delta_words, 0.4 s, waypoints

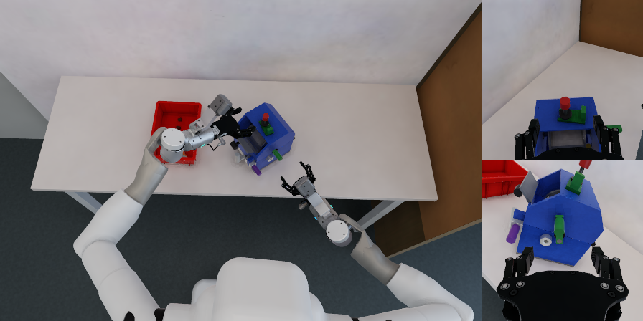R 178 1092 435, -42 32 85, 77 -38 52, 71. L 22 967 558, 77 37 52, 56 0 -83, 71. Camera 1267, 1 92 40, 100 -1 0

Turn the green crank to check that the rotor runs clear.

done
